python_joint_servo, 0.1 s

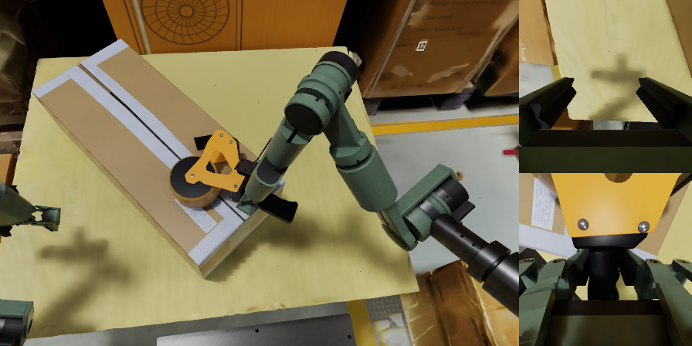R joints 161 -104 -103 -74 26 126 -3, 428 3 179, 10 15 -98, 82 -57 0, 35. L joints 49 81 -89 -109 -31 143 -37, 415 459 125, 3 1 -100, 3 -100 -1, 75. Camera 148 67 860, 43 -11 -89, -12 -99 7
right.servo_j([2.806, -1.811, -1.796, -1.286, 0.453, 2.197, -0.057])
right.gripper.move(0.035)
left.servo_j([0.853, 1.406, -1.551, -1.895, -0.537, 2.492, -0.642])
left.gripper.move(0.075)

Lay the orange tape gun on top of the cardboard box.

right.servo_j([2.803, -1.810, -1.798, -1.284, 0.453, 2.193, -0.058])
right.gripper.move(0.074)
